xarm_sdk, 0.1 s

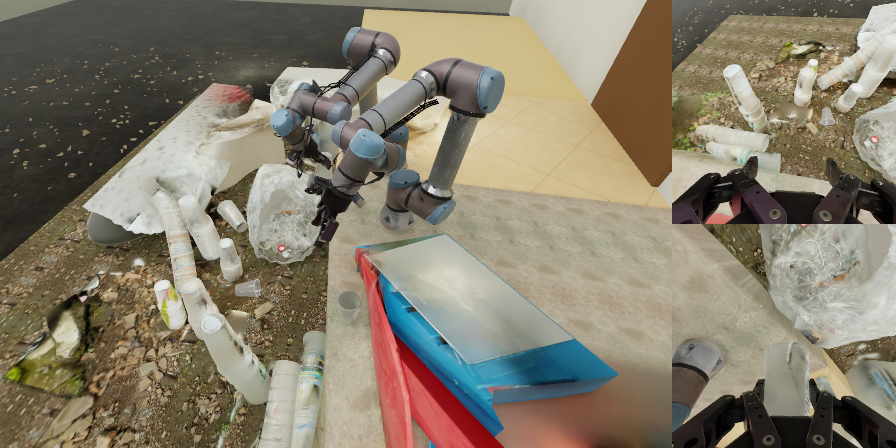R 314 111 398, -40 -43 -81, 74 -68 0, 60. L 290 599 486, 43 17 -89, 16 -98 -11, 88. Camera 192 1258 1171, 5 -72 -69, -100 -6 0
right.set_servo_cartesian([314.4, 110.8, 398.2, 179.9, 36.0, 47.3])
right.set_gripper_position(580)
left.set_servo_cartesian([289.5, 598.9, 485.9, -172.9, -26.6, 6.3])
left.set_gripper_position(850)

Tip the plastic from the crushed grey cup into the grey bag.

right.set_servo_cartesian([282.4, 69.9, 327.1, 180.5, 39.6, 43.8])
right.set_gripper_position(192)
left.set_servo_cartesian([289.3, 598.9, 486.0, -172.8, -26.6, 6.3])
left.set_gripper_position(849)
